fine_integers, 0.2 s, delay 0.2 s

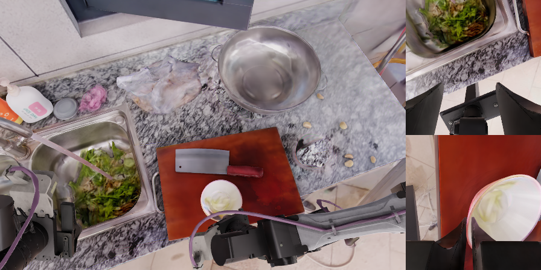R 104 -111 81, 43 37 -83, 90 -6 44, 5. L 188 227 272, 53 -23 -82, -41 -91 -1, 64. Camera 46 -25 859, 37 -13 -92, -34 -94 0
10355,-11066,8079,20554,21197,9056,482,18839,22675,27191,28178,-6090,8975,6438

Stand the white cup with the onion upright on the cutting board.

10375,-11074,8085,20546,21184,9062,4364,18831,22695,27181,28183,-6100,8958,6428
